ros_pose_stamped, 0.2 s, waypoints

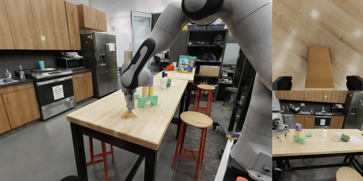R 603 22 54, 0 1 -100, 77 -64 -1, 75. Camera 90 588 405, 60 -74 -29, -77 -63 2
pose: {position: {x: 0.6030, y: 0.0216, z: 0.0536}, orientation: {x: -0.906, y: -0.422, z: 0.000, w: 0.005}}
gripper: {position: 0.0749}

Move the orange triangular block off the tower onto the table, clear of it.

pose: {position: {x: 0.6002, y: 0.0206, z: 0.1062}, orientation: {x: -0.907, y: -0.422, z: 0.000, w: 0.002}}
gripper: {position: 0.0776}
